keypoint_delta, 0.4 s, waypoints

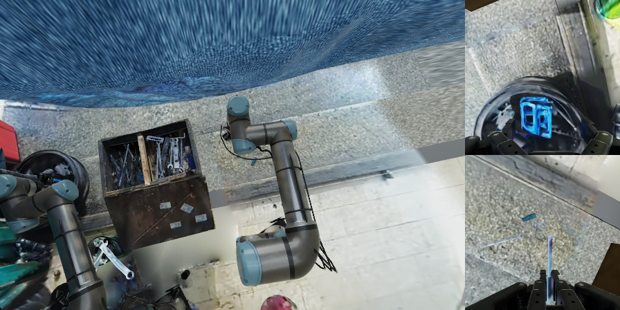R 7 1073 354, -3 100 -2, -79 -4 -61, 10. L -801 1079 101, -20 98 2, -12 0 -99, 87. Camera 1347, -1 97 24, 100 1 0

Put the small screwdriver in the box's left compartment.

R346415470469500482478497504 L500500500499500496500500504
